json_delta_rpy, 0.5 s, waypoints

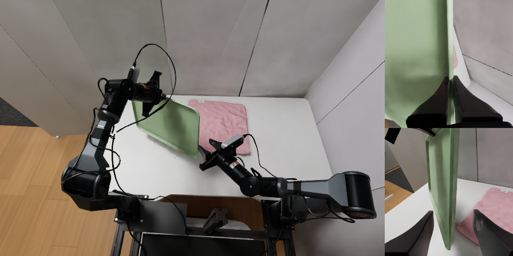R 199 8 266, 72 64 -26, 61 -77 -19, 50. L 360 182 347, 53 -37 -76, 72 -29 63, 6. Camera -124 48 953, 50 2 -87, 4 -100 0

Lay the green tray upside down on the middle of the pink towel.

{"right": {"position": {"x": 20.6, "y": 20.2, "z": -7.0}, "rotation": {"roll": 1.0, "pitch": 1.5, "yaw": -0.8}}, "left": {"position": {"x": 7.2, "y": 5.9, "z": 11.8}, "rotation": {"roll": -0.8, "pitch": -2.4, "yaw": 2.0}, "grip": 0.00}}
